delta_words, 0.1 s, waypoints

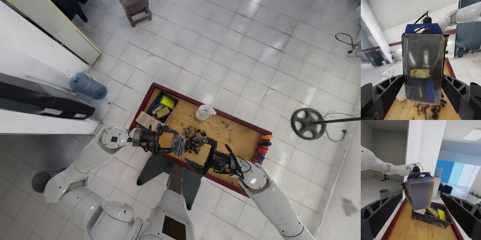R 43 502 -53, -93 5 36, 35 -18 92, 90. L -23 547 -20, 96 26 -10, -16 23 -96, 80. Camera 853, 0 99 15, 100 0 0

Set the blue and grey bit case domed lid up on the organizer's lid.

R right 1 up 2 tipaway 0 open 1 L right 0 cw 1 tipright 1 close 15
